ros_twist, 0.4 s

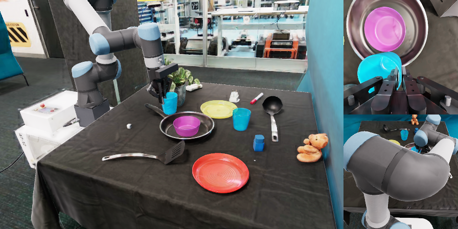R 563 -134 154, 5 10 -99, -39 -91 -11, 5. Camera 994 -908 552, -40 79 -47, 90 42 -7

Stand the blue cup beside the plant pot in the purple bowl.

twist: {linear: {x: 0.085, y: -0.010, z: -0.027}, angular: {x: 0.00, y: 0.00, z: 0.03}}
gripper: {position: 0.000}
